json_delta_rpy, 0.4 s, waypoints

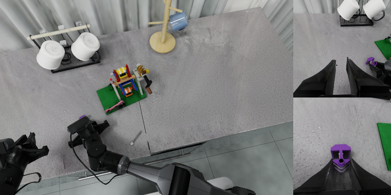R 392 202 18, 72 30 -62, 38 -92 0, 25. L 327 338 179, 82 0 -57, 0 -100 1, 18. Camera 141 -2 759, 39 -7 -92, -20 -98 -1

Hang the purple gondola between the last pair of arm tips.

{"right": {"position": {"x": -9.0, "y": -23.6, "z": 32.7}, "rotation": {"roll": 3.8, "pitch": 4.4, "yaw": -3.5}, "grip": 0.00}, "left": {"position": {"x": -0.2, "y": 0.2, "z": 0.3}, "grip": 0.26}}
